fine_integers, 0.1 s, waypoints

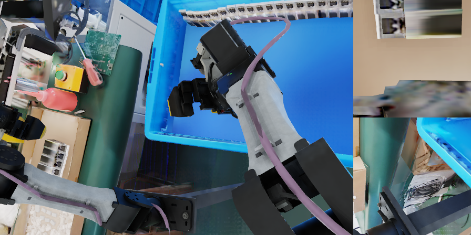R 239 92 276, -24 81 -53, 15 -51 -84, 94. L 189 570 303, -20 1 -98, 22 97 -4, 80. Camera 147 -192 882, 11 48 -87, 6 -88 -47
23898,9166,27645,-21185,-3017,1694,9370,18864,56999,30318,-3343,-29219,194,8019

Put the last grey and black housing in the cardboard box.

23904,9169,27650,-21238,-2969,1678,9422,18343,57397,29112,-3022,-28897,-1,6602
